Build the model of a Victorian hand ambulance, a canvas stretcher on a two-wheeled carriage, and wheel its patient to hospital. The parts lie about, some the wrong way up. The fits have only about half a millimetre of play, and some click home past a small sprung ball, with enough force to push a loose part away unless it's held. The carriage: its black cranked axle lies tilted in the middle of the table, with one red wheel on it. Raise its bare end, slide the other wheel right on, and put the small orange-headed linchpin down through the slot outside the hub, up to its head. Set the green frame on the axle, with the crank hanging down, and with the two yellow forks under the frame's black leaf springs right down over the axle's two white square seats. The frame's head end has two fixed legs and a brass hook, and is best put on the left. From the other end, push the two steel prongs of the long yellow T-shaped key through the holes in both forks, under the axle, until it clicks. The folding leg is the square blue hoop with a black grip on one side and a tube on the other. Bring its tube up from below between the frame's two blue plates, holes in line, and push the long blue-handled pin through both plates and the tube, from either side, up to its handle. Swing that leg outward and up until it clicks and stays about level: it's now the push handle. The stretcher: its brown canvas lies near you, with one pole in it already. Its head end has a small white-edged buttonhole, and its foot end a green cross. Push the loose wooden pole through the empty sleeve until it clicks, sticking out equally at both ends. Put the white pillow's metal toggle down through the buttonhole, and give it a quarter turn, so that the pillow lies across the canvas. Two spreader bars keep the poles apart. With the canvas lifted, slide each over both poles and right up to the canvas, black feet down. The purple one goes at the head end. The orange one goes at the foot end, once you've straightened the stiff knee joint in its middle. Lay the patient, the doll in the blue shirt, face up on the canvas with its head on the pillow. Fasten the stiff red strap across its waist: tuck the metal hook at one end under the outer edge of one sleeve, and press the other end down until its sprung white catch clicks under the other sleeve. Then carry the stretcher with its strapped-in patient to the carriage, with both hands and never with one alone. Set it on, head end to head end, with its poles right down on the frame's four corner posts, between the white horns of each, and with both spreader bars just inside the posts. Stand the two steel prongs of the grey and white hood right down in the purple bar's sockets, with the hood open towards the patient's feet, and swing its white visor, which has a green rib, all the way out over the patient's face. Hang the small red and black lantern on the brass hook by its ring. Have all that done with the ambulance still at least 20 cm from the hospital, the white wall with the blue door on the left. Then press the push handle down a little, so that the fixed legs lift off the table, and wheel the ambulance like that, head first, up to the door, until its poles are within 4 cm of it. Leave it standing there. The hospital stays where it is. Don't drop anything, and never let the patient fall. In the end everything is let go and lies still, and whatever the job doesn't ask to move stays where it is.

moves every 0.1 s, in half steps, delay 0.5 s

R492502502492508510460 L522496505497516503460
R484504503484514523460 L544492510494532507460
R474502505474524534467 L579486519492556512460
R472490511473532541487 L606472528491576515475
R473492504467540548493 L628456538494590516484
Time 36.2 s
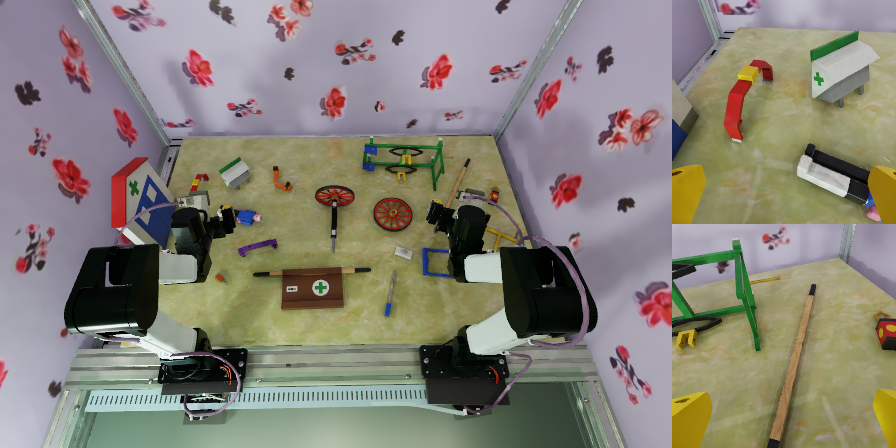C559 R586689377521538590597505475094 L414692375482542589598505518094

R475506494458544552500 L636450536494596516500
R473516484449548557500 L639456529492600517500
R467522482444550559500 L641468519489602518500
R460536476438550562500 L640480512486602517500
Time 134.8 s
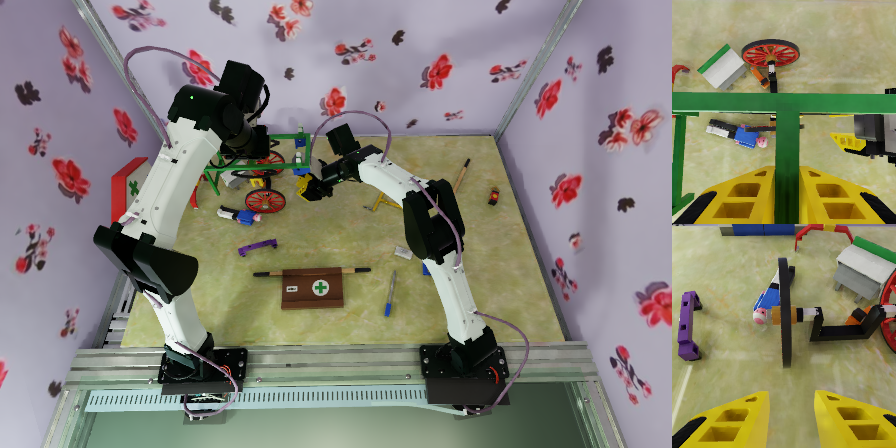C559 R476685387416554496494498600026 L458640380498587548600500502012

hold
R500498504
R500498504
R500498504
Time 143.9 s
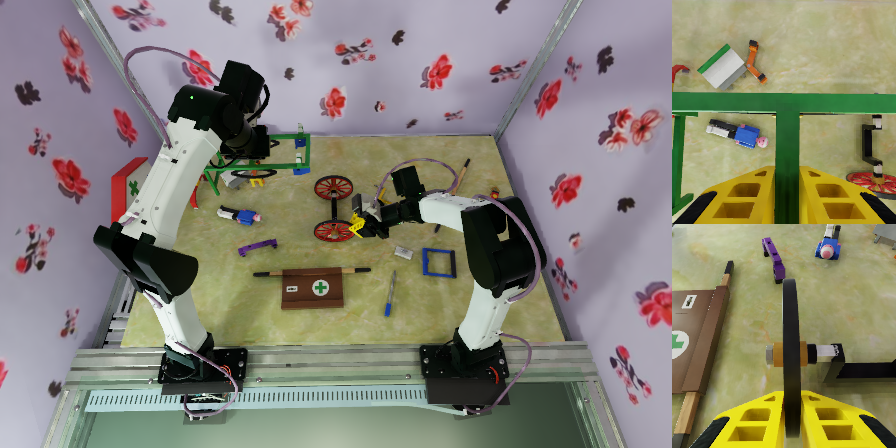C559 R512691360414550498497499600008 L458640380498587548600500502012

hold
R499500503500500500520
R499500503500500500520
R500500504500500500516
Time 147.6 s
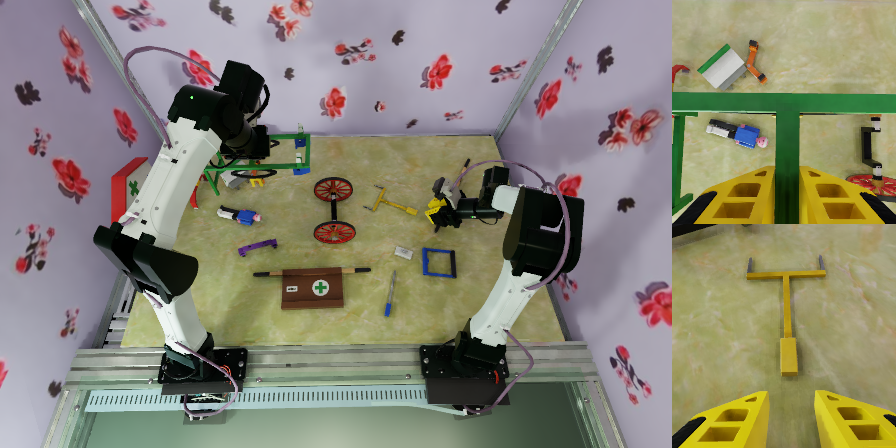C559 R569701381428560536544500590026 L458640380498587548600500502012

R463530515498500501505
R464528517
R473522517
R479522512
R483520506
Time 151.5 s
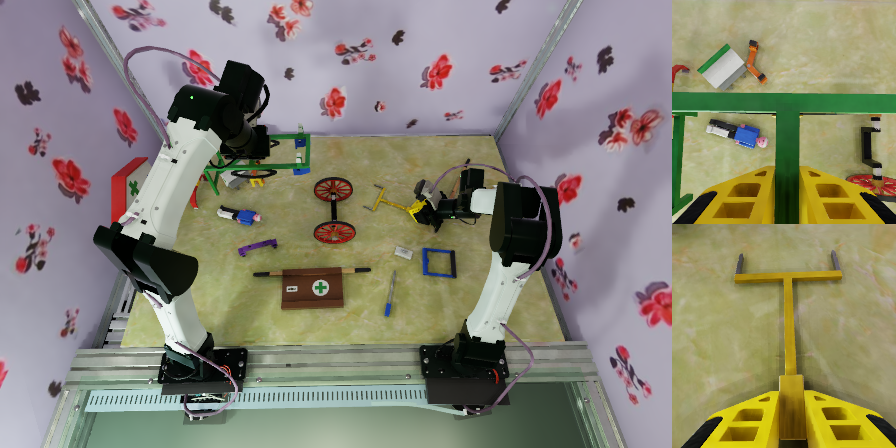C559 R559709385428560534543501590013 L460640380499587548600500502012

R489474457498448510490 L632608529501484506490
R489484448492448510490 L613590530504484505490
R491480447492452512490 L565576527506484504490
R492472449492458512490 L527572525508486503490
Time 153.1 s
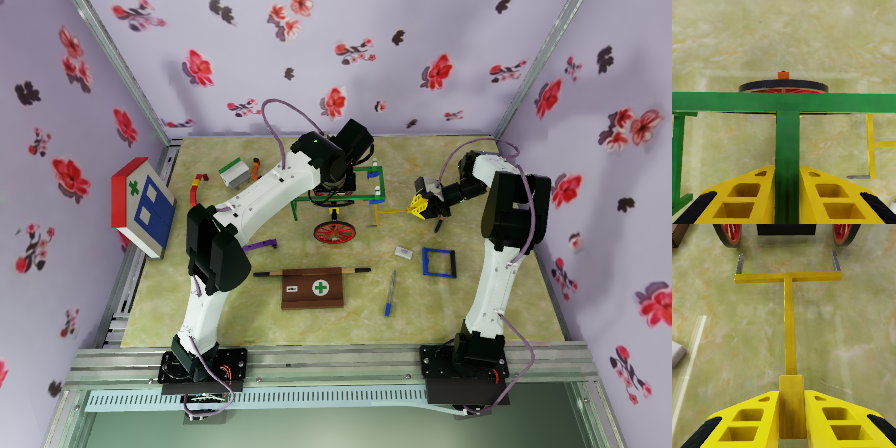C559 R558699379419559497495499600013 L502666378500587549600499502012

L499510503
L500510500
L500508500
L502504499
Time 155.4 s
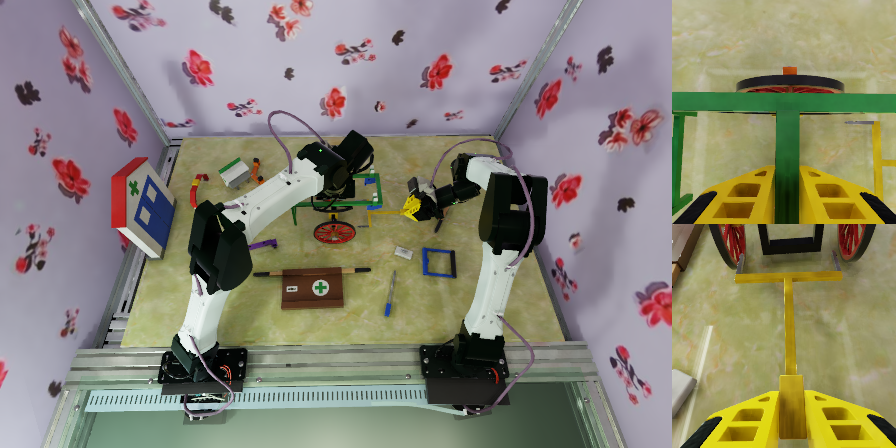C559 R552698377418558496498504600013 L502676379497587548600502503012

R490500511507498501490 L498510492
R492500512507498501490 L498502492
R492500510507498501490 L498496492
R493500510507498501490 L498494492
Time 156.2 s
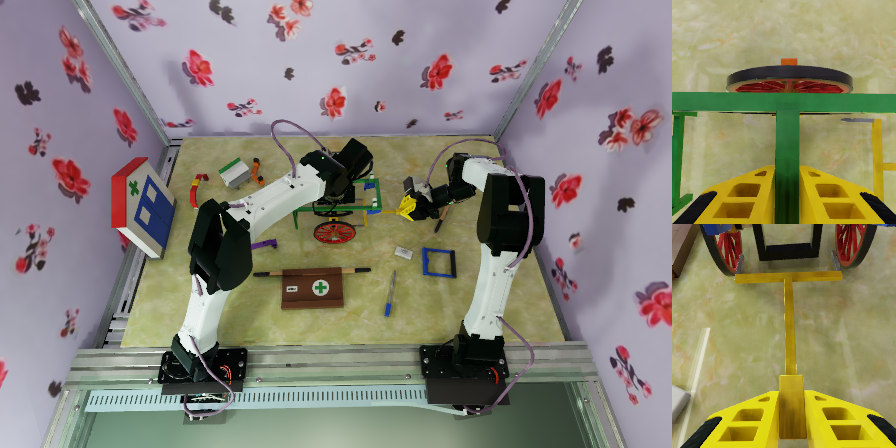C559 R549698378418557497498502600013 L502681379497587548600502503012

L498486492
L497486495
L498488496
L497490497
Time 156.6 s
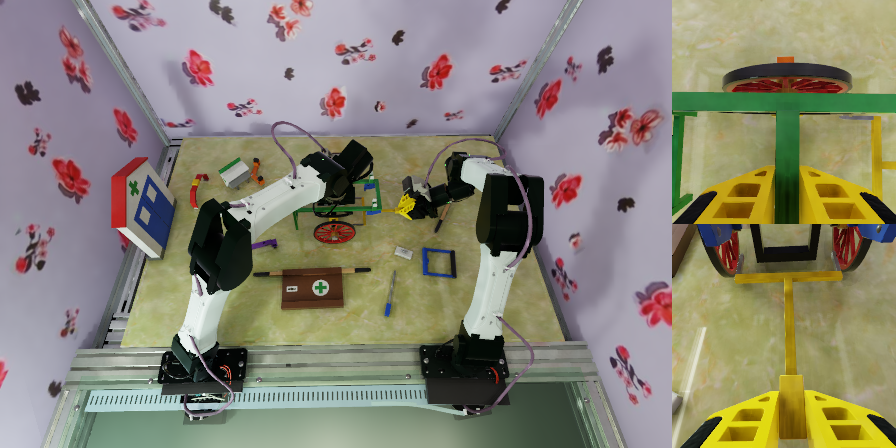C559 R548698378418557498498500600013 L502682379497587549600502503012

L497496497
L497500497
L497504497
L499504498
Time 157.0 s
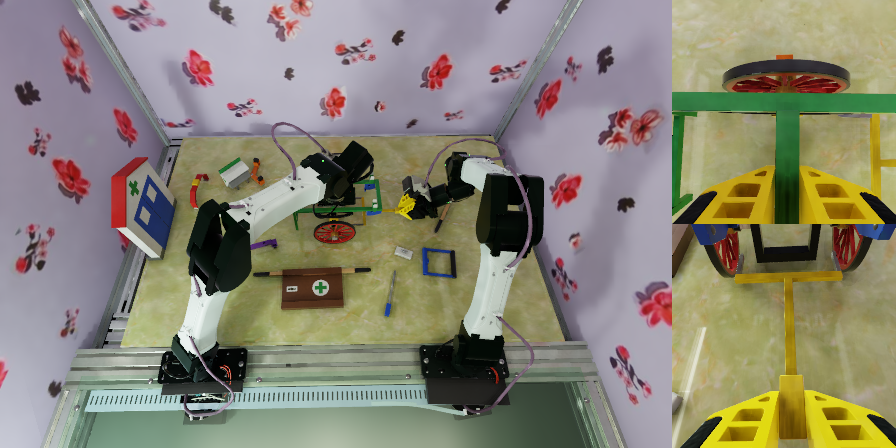C559 R548698378418557498498500600013 L502681379497587549600501503012

hold
hold
hold
hold
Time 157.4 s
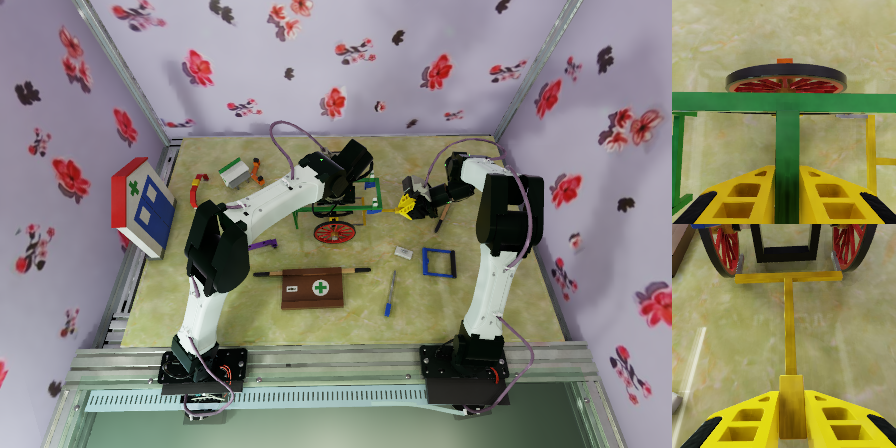C559 R548698378418557498498500600013 L501680379497587550600501503012

R498500501498500505490 L502504499500498500490
R498498501498500510490 L504508498499496498490
R497500499497500517490 L504508498
R497504495493500523490 L502508499
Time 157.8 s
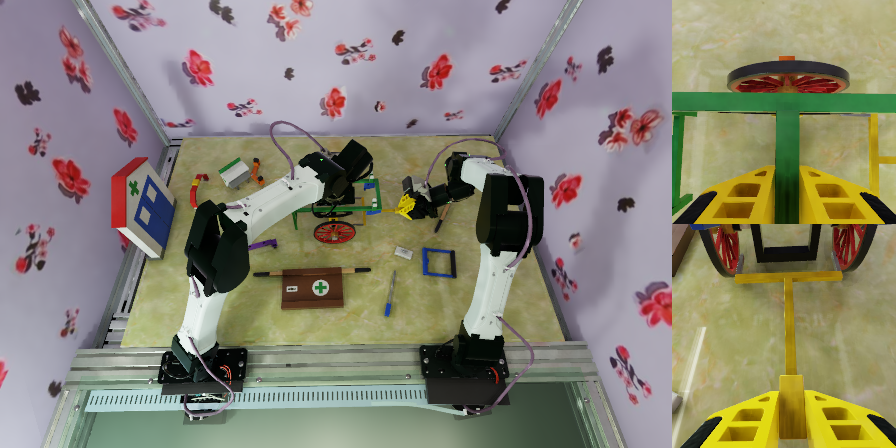C559 R548698378418557498497499600013 L501680378497587549600502503012

R499512489489500525490 L502508499
R501516488487502524490 L500508500
R502514486486502522490 L502508499
R500512487486500517490 L500508500
R500512487486500513490 L502506499
R500514487486500509490 L500506500
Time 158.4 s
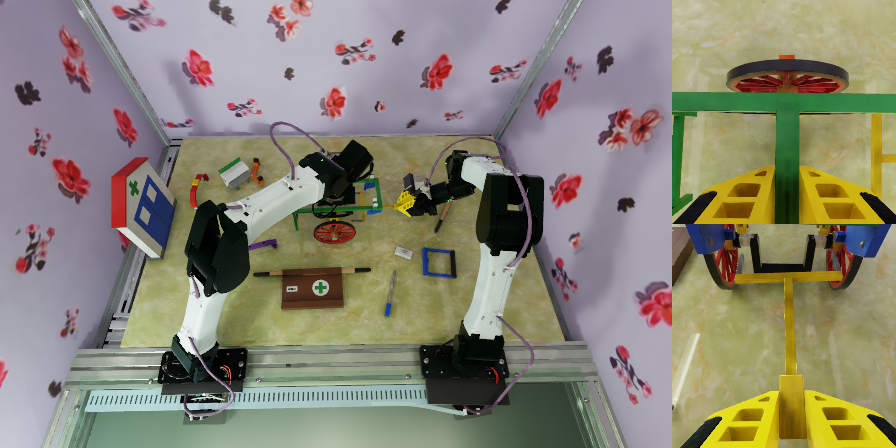C559 R547696380413550499496495600013 L501680378497587549600501505012

R502514486485502505490 L502506499
R502516486486502504490 L500506500
R503516488486502502490 L501506502
R503516488486502502490 L501504502
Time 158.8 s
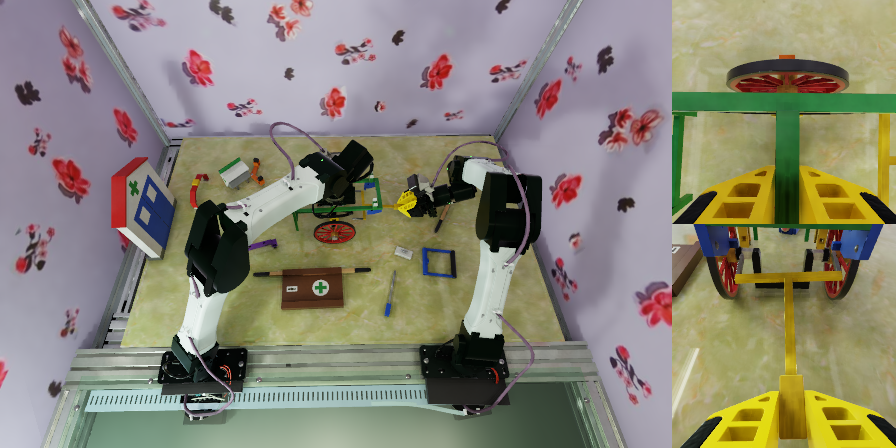C559 R547696380409542499496494600013 L501680378497587549600501505012

R502514490489502501490
R499506494494500501490
R500502496
R498502496
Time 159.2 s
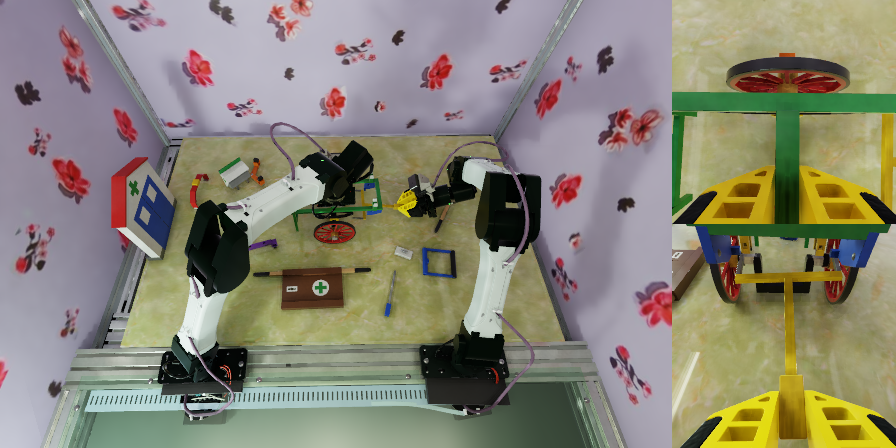C559 R547696380409541499497496600013 L501680378497587549600501505012

hold
hold
hold
hold
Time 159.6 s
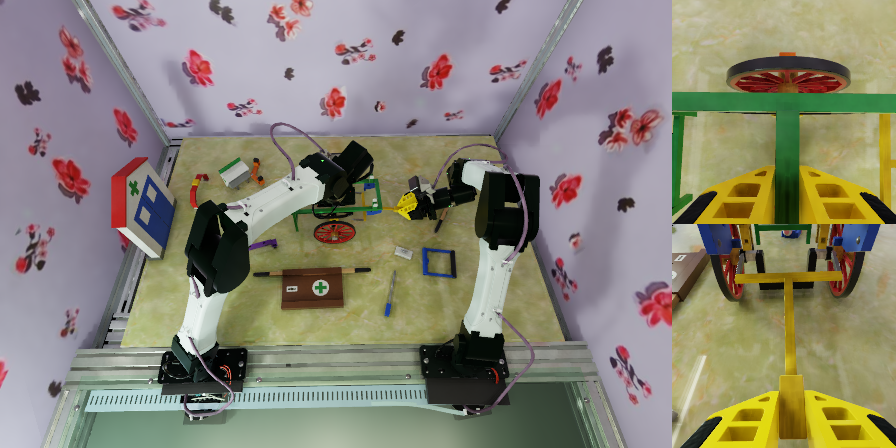C559 R548697378409541497497500600013 L501680378497587549600501505012

hold
L502504504
L503508505
L503510505
L503514505
L502518504
L502520504
L499524503
L499524503
L501520502
L499518503
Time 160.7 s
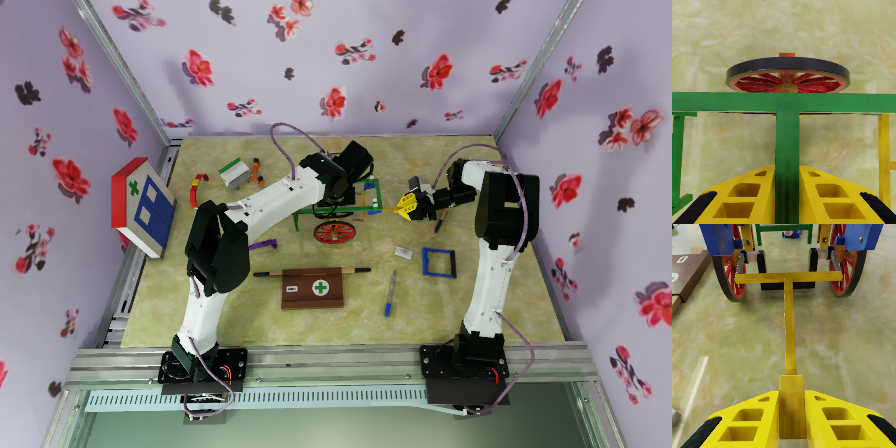C559 R547697378409541497497501600013 L502680378497587549600500505012

L499516503
L498516501
L498516501
L498514501
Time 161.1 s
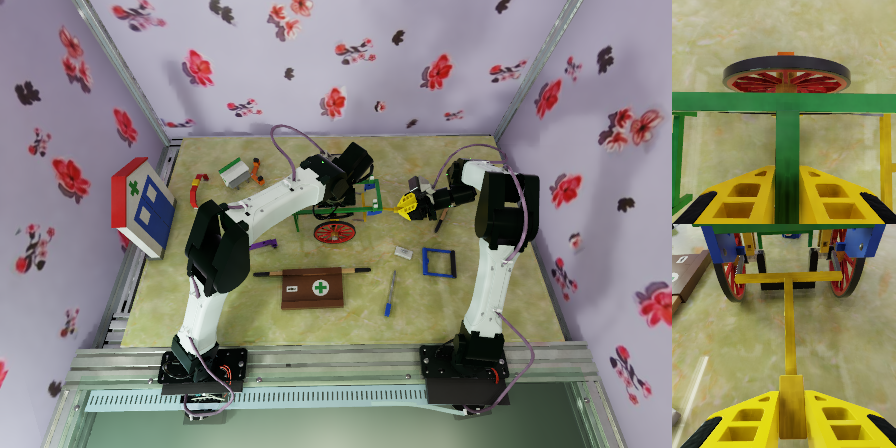C559 R547697378409541497497501600013 L502682378497587549600500505012

L500510500
L500504500
hold
hold
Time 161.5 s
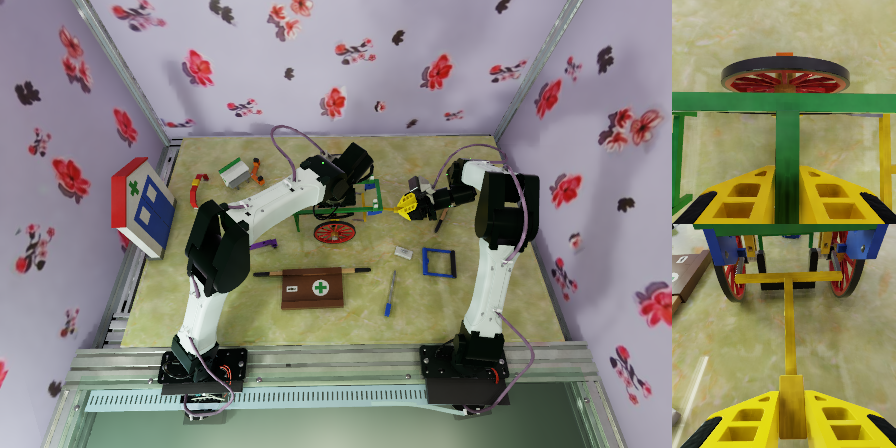C559 R547697378409541497497501600013 L502682378497587550600500505012

hold
R498502501501500493490
R496502502500498487490
R495504504502498475490 L500506500
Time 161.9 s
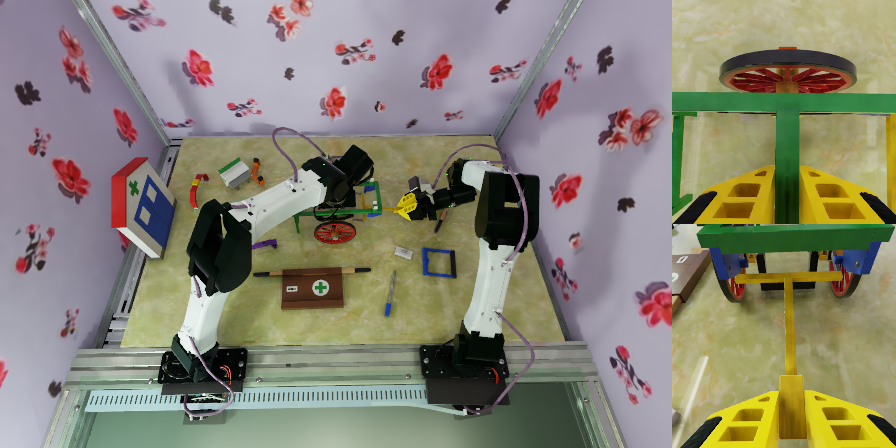C559 R547697378409541497497501600013 L502684378497587549600501505012

R495502509505496467490 L501512497
R495496509506496471490 L499510498
R498488510510498473490 L500510500
R504480514511500475490 L502510499503500501490
R506474513512500479490 L502512499
R504472514513500485490 L502512499
R503472512512500488490 L503506501
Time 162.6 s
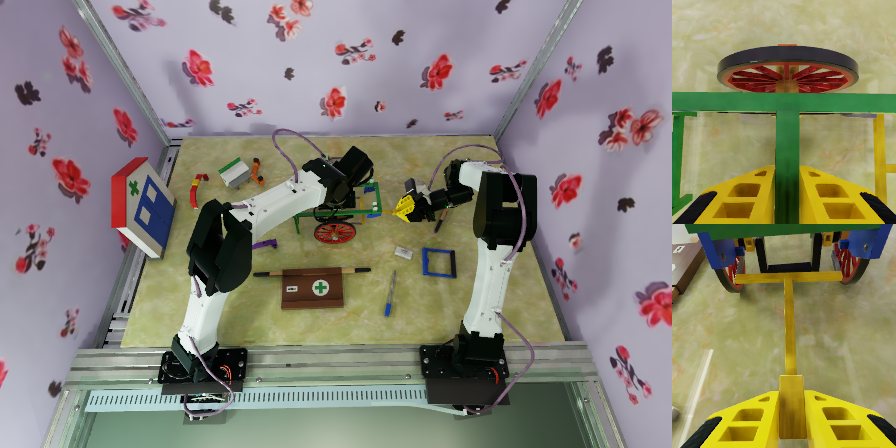C559 R546701378412548494496505600013 L502685378496587549600501505012

R503472512513500490490 L501506497
R503472512513498490490 L499504498
R502474510512498492490 L497504499
R502482508507500497490 L497506497
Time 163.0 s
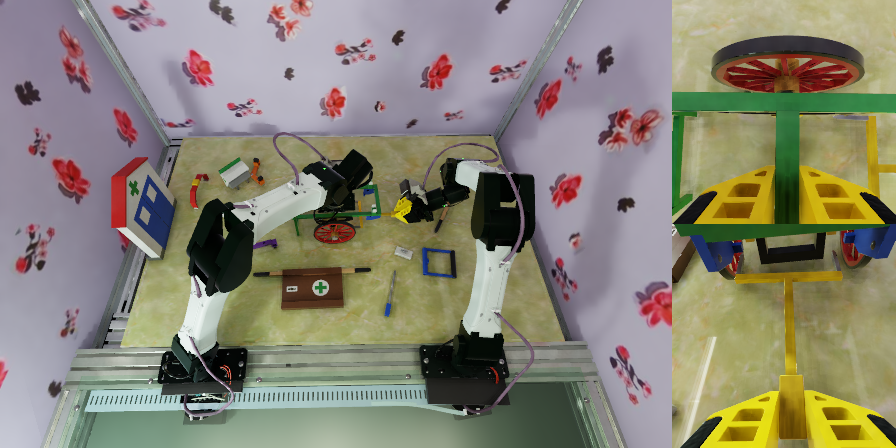C559 R546702378415553493496506600013 L502687378496587550600501505012

R503494505 L497506497
R502500504 L497504499
L497504497
L497504497
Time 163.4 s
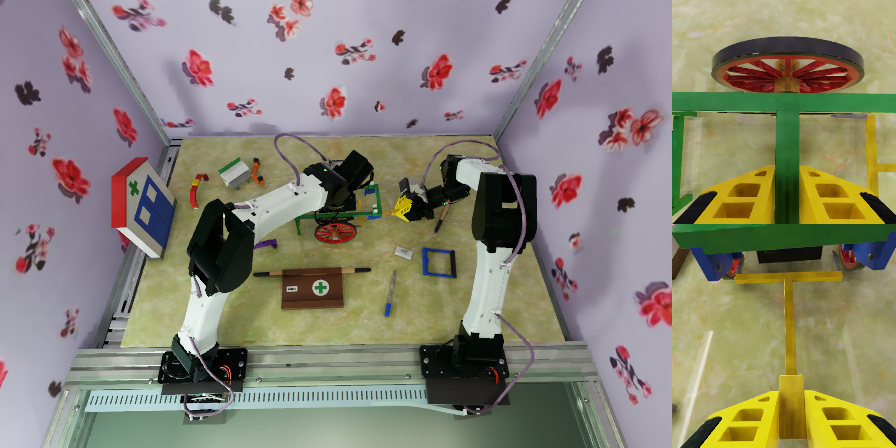C559 R546699379417556495496502600013 L502687378497586550600501505012

L497504497
L495504498
L495504498
L497504497
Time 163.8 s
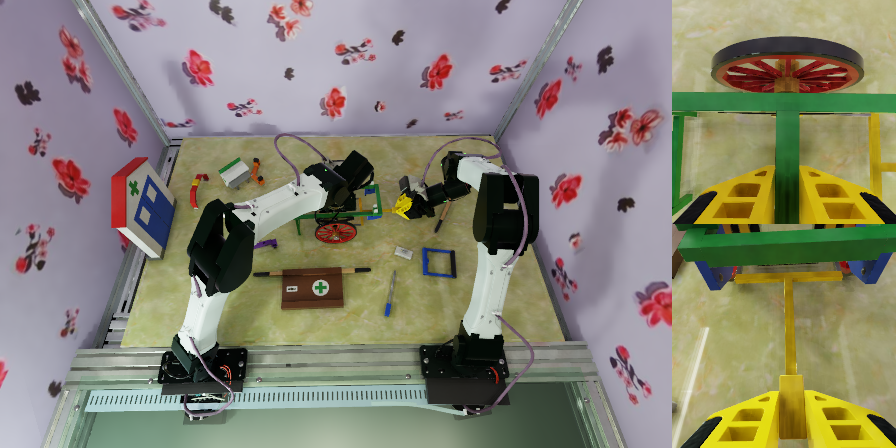C559 R546699379418557496496501600013 L502687378497586550600501505012

L497504497
R492498502 L497504497
R485498500502498499490 L495504498
R480496500 L497504497
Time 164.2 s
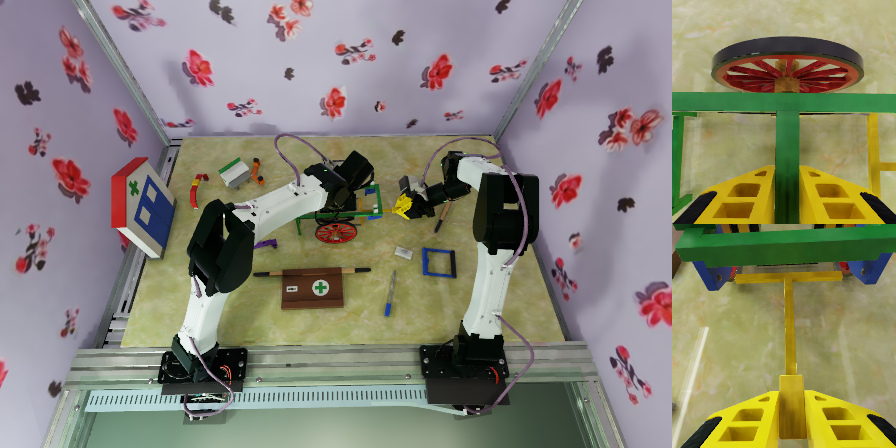C559 R546699379418557496496501600013 L503687378497586551600500505012

R475496498 L497504497
R477494497 L497504497
R479494497 L497504497
R482496495 L497504497
R489500494 L497504497
R492502493 L498504496
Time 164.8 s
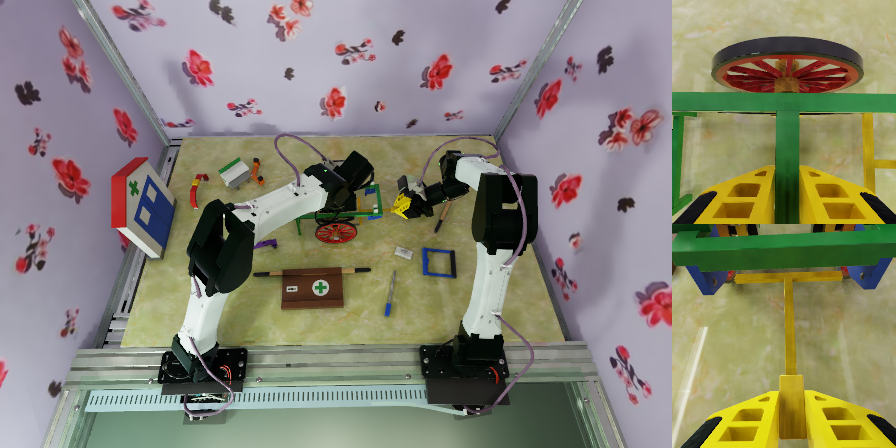C559 R544699380418557496495500600013 L503687378497586551600500505012

R495502494 L498504496
R497502493 L498504496
R495500494 L497504497
R497502493 L497504497
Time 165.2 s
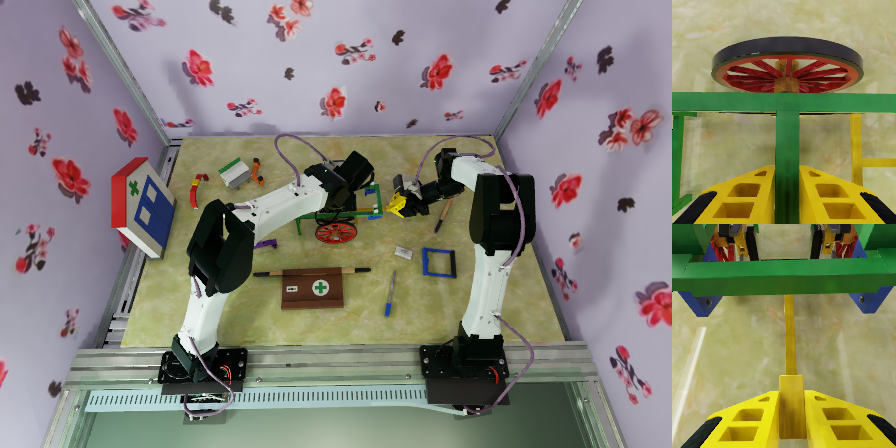C559 R542698380418557496495499600013 L503687378497586551600501505012

R497500493 L498504496
R496500495 L498504496
R497498499 L498504496
L498504496
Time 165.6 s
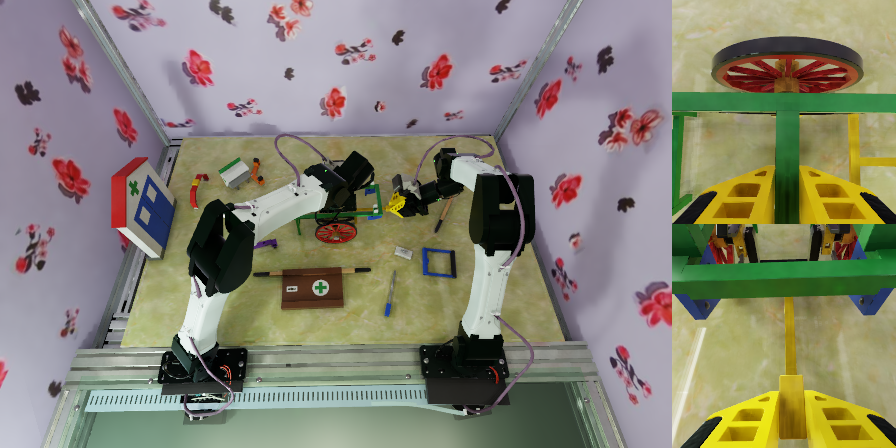C559 R542698380418557496495500600013 L502687378497586551600501505012

L498504496
L498504496
L498504496
R498500501 L498504496
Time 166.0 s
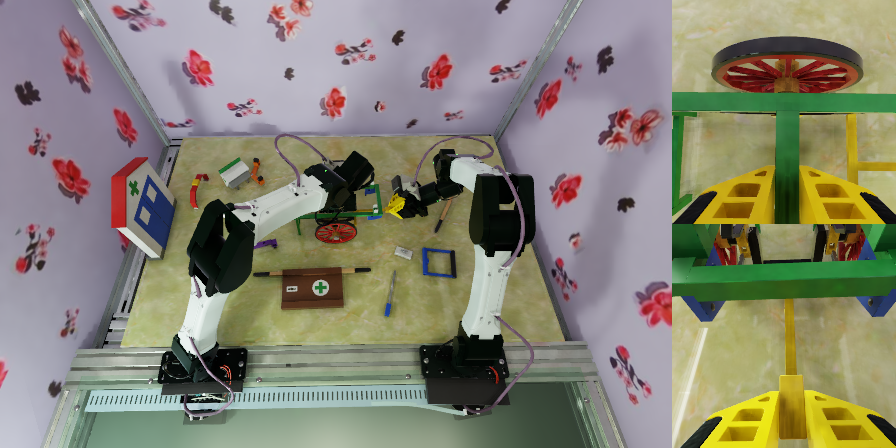C559 R541698379418557496495500600013 L502687378497586551600501505012

R496500500 L498504496
R494500501 L498504496
R491500500 L500504496
R493500499 L500504496
R495500498 L498504496
L498504496
L498504496
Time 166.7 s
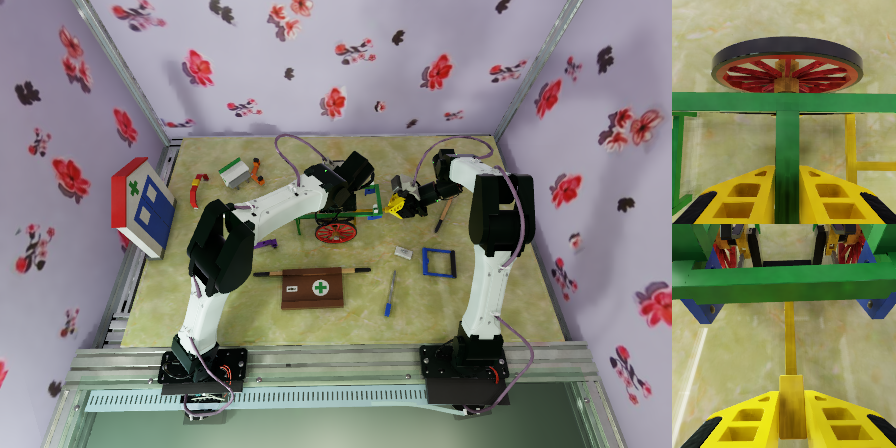C559 R541698379418557496495500600013 L502687378497586551600501505012

L500504496
L500504496
L500504496
L499504498
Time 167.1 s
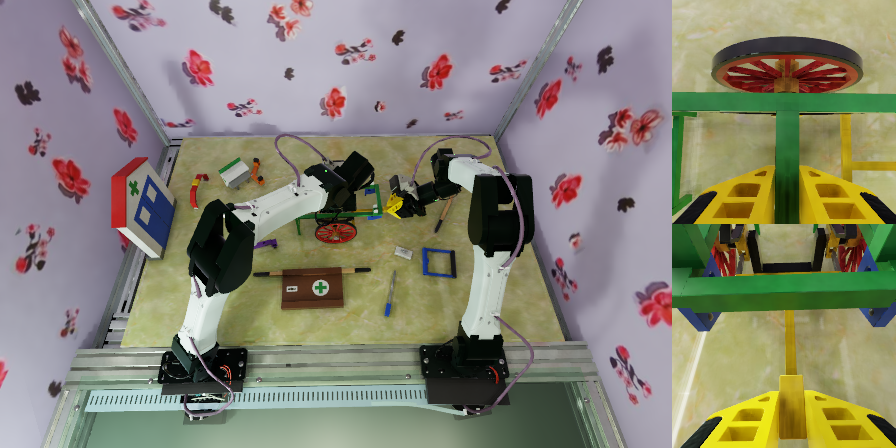C559 R540698379418557496495500600013 L502687378497586551600501505012

L499504498
L500504496
L500504496
L501504497
L501504497
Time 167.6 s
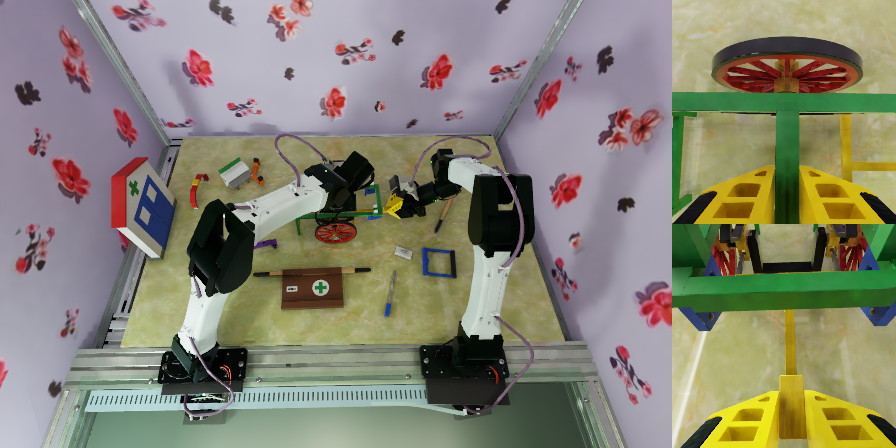C559 R540698379418557496495500600013 L502687378496586551600501505012

R497500499 L501504497
R496500500 L501504497
R493500499 L501504497
R491500500 L501504497
R489500501 L501504497
R490500502 L501504497
R492500502 L501504497
L501504497
L501504497
L501504497
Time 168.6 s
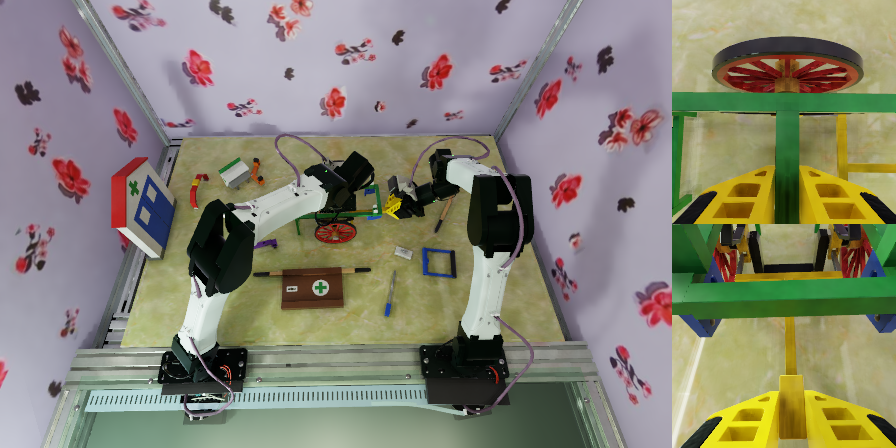C559 R539698379418558496495500600013 L502687378496586551600501505012

L501504497
L501504497
L501504497
L501504497
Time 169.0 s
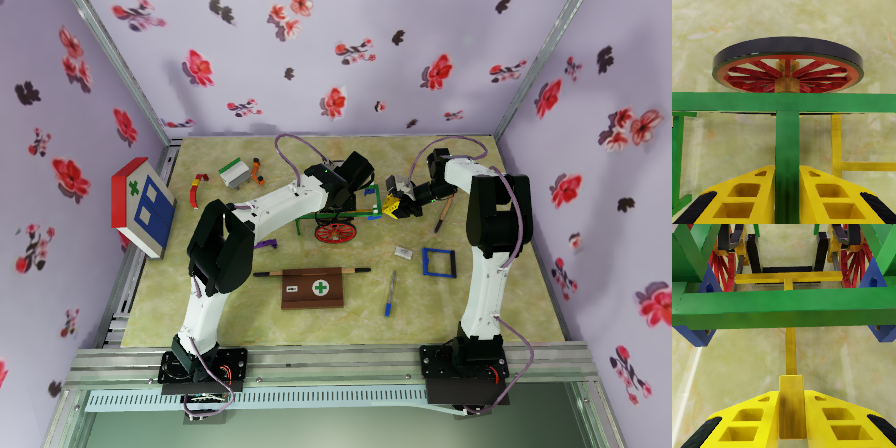C559 R538698379418558496495500600013 L502687378496586551600501505012

L501504497
L501504497
L503504497
L501504497
L501504497
R496502500 L501504497
R490502498 L503504497
R484502499 L503504497
R482502499 L501504497
R479502498 L501504497
R480502500 L501504497
R487502500 L503504497
R487502500 L503504497
R486502498 L501504497
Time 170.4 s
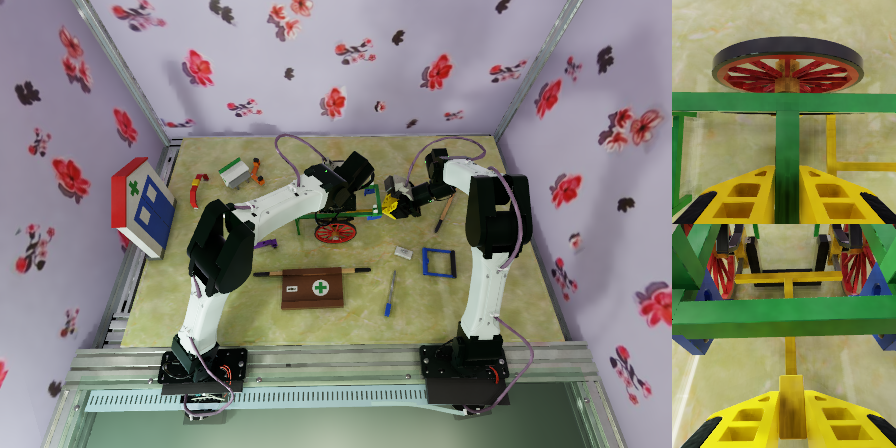C559 R536698379418557496495500600013 L502687378496586551600501505012

R488502499 L501504497
R485502500 L501504497
R485502500 L503504497
R489502501 L503504497
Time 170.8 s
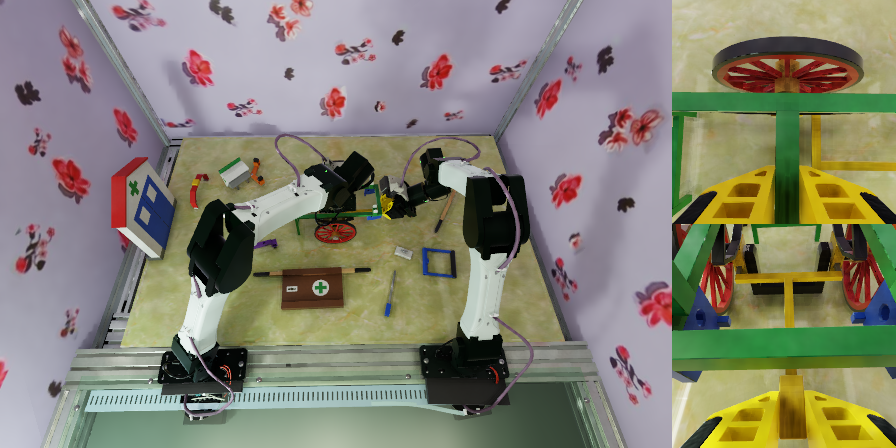C559 R533698379418557496495500600013 L502687378496586551600502505012

R494502501 L503504497
L505504497
L505504497
L505504497
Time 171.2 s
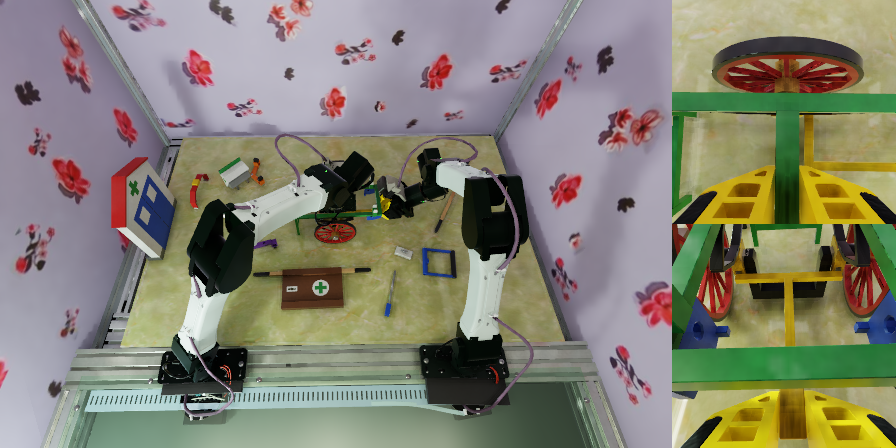C559 R531698379418557496495500600013 L502687378496586551600502505012

L505504497
L505504497
L505504497
L505504497
L507504497
L507504497
L507504497
L508504498497502495490
L508504498497502495490
R503502501500500500516 L508504498497502495490
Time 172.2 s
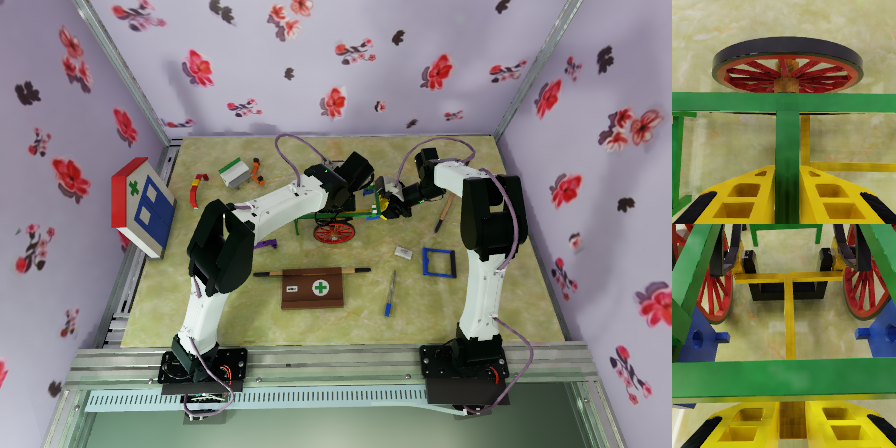C559 R530698379418557496495500600013 L501687378494586551600503506012

R502500499500500500516 L510504498497502495490
R502502499500500500514 L510504498497502495490
L509504496497502495490
R504500500 L507504497497502495490
R504500500 L508504498497502495490
R504500500 L508504498497502495490
R504500500 L510504498
R518490501 L507504497
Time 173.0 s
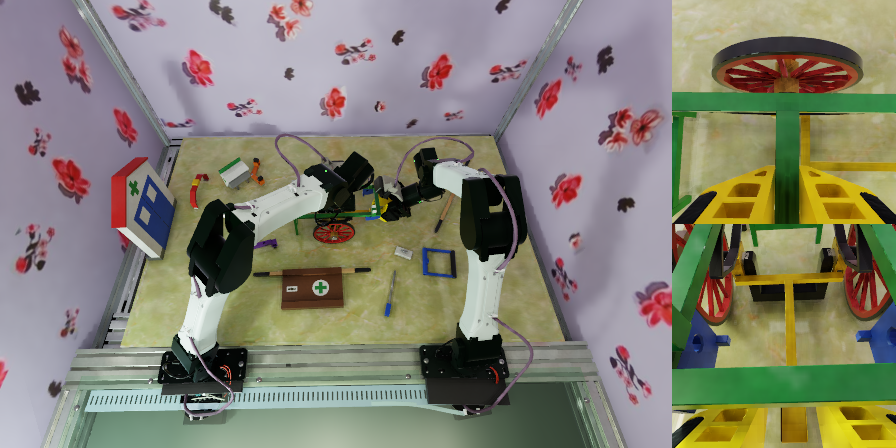C559 R530698378418557496495501600028 L501687378495586551600503506012

R529482500 L507504497
R533476500 L507504497
R537470503 L507504497497502495490
R530466504 L507504497497502495490
R523468503 L507504497497502493490
R520470500 L505504497497502493490
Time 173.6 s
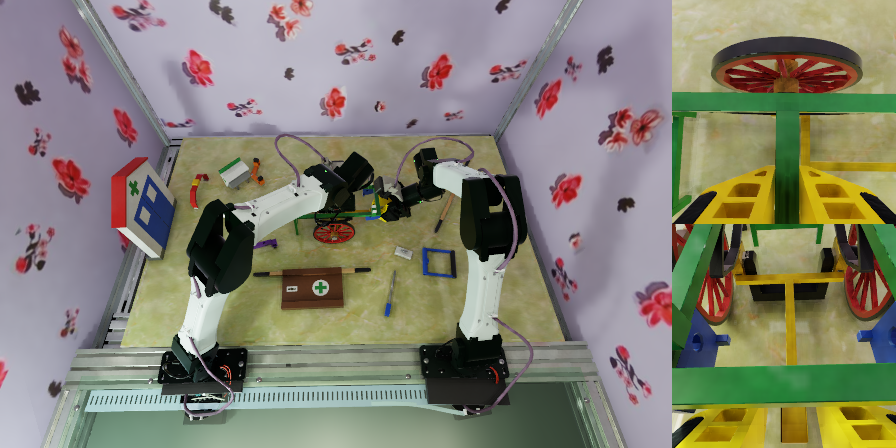C559 R530698378418557496494500600028 L501687378495586551600503506012

R518472501 L505504497497502493490
R516474501 L505504497497502493490
R512478501 L504504498496502491490
R506482499 L501502497495502489490
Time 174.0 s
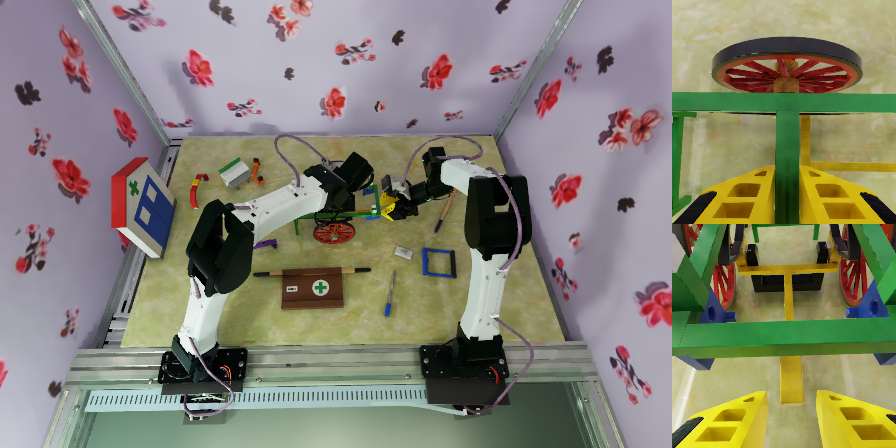C559 R535696379418557496495500600028 L501687378495586552600502506012

R504482500 L501502497496502486490
R505482502 L501502497496502486490
R505484502 L501502497496502486490
R503490501 L502502499497502488490
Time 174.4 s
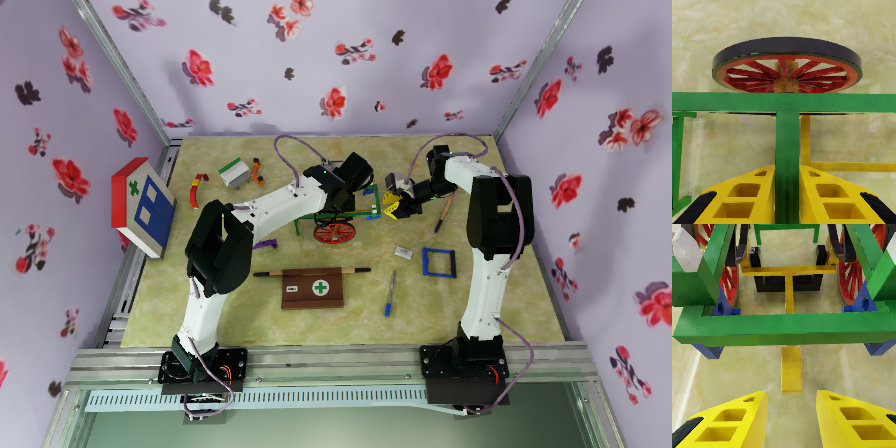C559 R537695379418557496495500600028 L501687378496585552600501506012

R502496499 L502502499497502488490
L502502499496502491490
L501502497497502493490
L501502497495502494490
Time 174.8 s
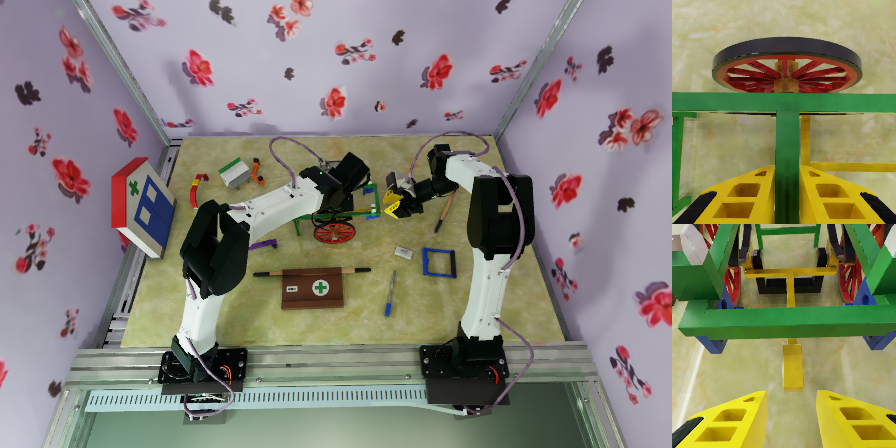C559 R538693379418557495494500600028 L501687378500585552600497506012

L501502497496502495490
L501502497496502495490
L501502497496502495490
R499470483493514494500 L502502499496502495518
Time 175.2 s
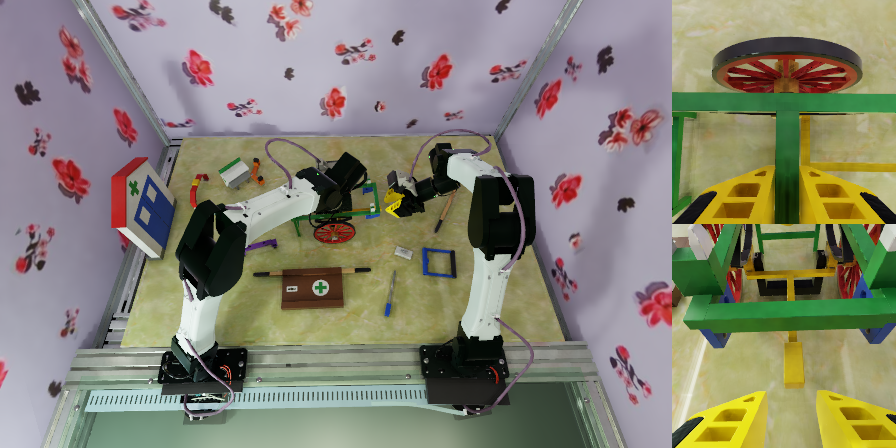C559 R538693379418557495494500600028 L501687378502585552600494506012

R500440467486530489500 L501502497496502495518
R500420443475550479500 L504500498496502495515
R499420436467564471500 L512486508500502491500
R499446432458576466500 L514480511505502491500
R499472430453584465500 L514480511505502491500
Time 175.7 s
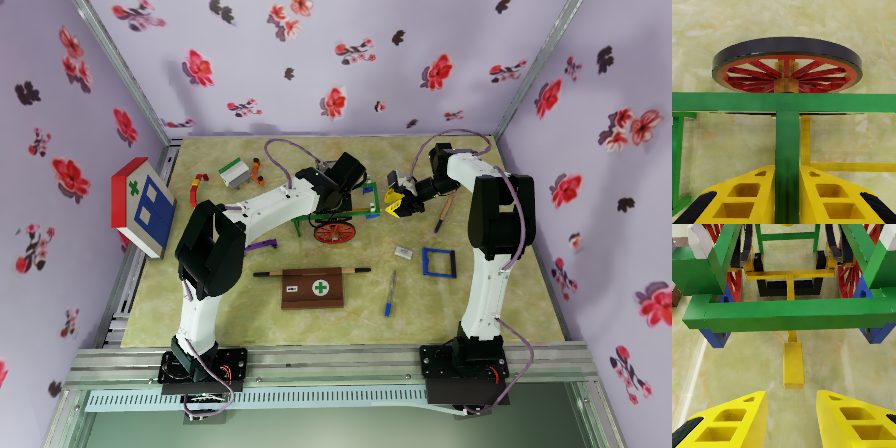C559 R538692378418557495495501600028 L501687378502585552600494506014

R506498431447590463500 L512456497506500493500
R512508435448596460500 L510432484506500495500
R515524436450598459500 L493412470505502496500
R518536430448600458500 L477394460
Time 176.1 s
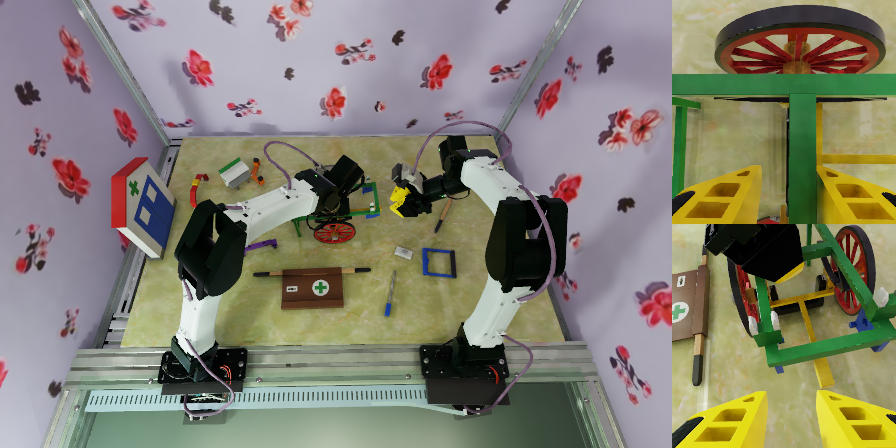C559 R538674366425565508520510597028 L499690376501588548600495506028

R525554425447602456500 L434380447501506497500
R528566423447602456500 L395380439497512499500
R532582421450604453500 L359402428489516505500
R532590421451604452500 L335428429484518509500
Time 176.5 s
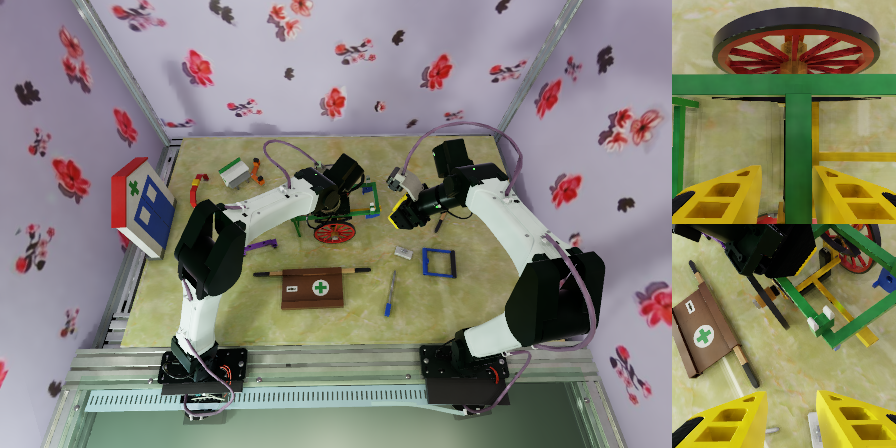C559 R536668353442579519557523579028 L499688376501588547600496506028

R532606421456602452500 L337458423481524511500
R531618424460600450500 L345480417481528511500
R531622437466588456500 L377494425482528508500
R527616453473574460500 L407502437487526506500
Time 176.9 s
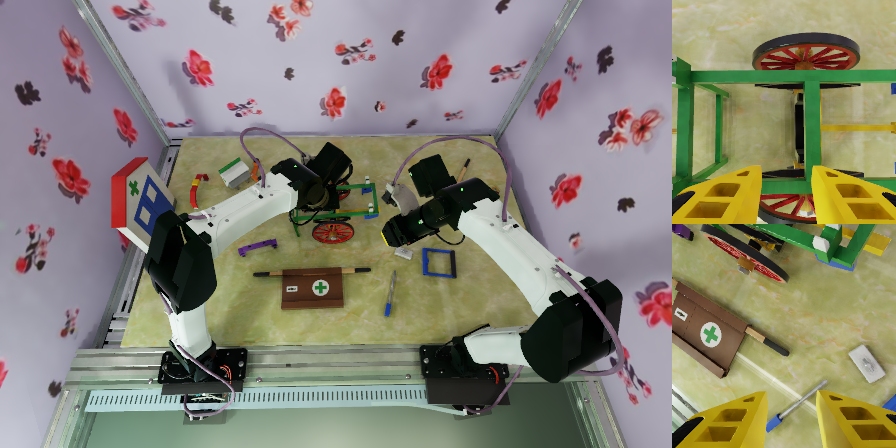C559 R536673339465592515586526543028 L487671369505588547600492503028

R523580478487552471500 L453502456493522503500
R513550500500532480500 L483502468495518503500
R508532512508518488500 L502496479498514501500
R508528512508510488500 L503494483500508500500
